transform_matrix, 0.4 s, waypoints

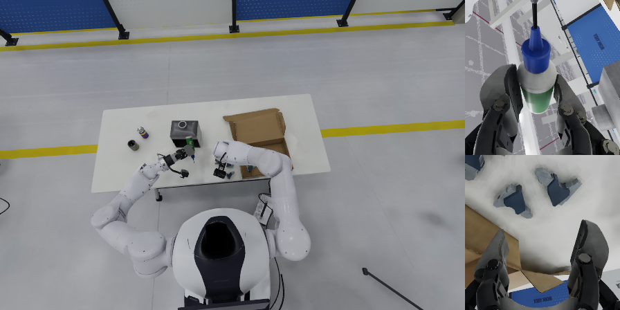R 487 -25 76, 17 2 -99, 41 91 9, 73. L 508 145 230, 45 -89 0, 48 24 -85, 36. Camera 2 -45 1335, 38 -3 -93, -8 -100 -1
right matrix: -0.894 0.415 0.170 0.487 0.423 0.906 0.016 -0.025 -0.147 0.086 -0.985 0.076; gripper: 0.073
left matrix: -0.756 0.478 0.448 0.508 -0.380 0.237 -0.894 0.145 -0.533 -0.846 0.002 0.230; gripper: 0.036

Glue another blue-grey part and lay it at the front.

right matrix: -0.628 0.753 0.197 0.475 0.773 0.633 0.042 -0.061 -0.093 0.179 -0.979 0.099; gripper: 0.074
left matrix: -0.756 0.478 0.448 0.508 -0.380 0.238 -0.894 0.145 -0.533 -0.846 0.002 0.230; gripper: 0.022
